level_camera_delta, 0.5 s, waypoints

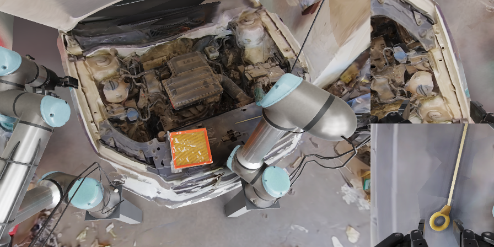R 518 1007 660, -6 98 19, -49 -19 85, 46. L -492 629 543, -5 88 47, -99 0 -10, 87. Camera 1046, 0 86 51, 100 0 0

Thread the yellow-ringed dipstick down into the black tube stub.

R498505501500499500501
